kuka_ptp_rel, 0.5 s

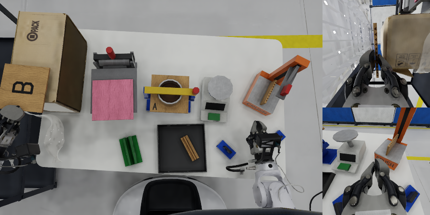R joints -93 -72 86 -89 -73 1 -19, 380 -308 103, 98 4 -20, 4 -100 -1, 0. L joints 88 -27 -85 -74 112 36 40, 428 466 268, 89 -46 0, 0 0 -100, 7. Camera 300 40 983, 17 0 -99, -3 -100 0

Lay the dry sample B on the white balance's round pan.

L: PTP_REL {A1 4.76, A2 -2.79, A3 1.14, A4 -13.95, A5 9.28, A6 1.24, A7 -18.35}
L: GRIP(0.7)
